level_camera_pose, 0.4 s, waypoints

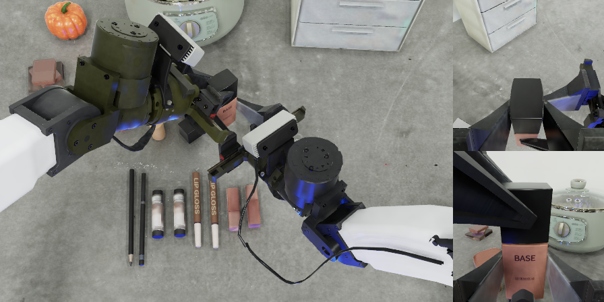R -5 537 362, -61 8 79, 79 1 61, 36. L -11 490 363, 64 56 53, 64 0 -77, 26. Camera 703, 0 88 48, 100 0 0
R499634340439508579579501561036 L497623341564556553564500423026

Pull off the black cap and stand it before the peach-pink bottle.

R500641340440514579580501560000 L499614340569549553562500421000
